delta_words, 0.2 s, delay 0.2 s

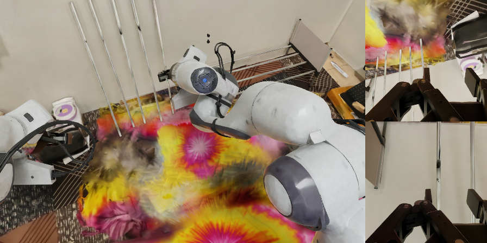R -50 706 691, -29 63 72, -93 0 -37, 51. L -357 633 356, 3 88 47, -100 3 1, 50. Camera 1009, -1 84 55, 100 1 0

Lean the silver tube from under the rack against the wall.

R right 16 up 11 near 36 tipnear 2 cw 1 close 1 L right 0 open 1
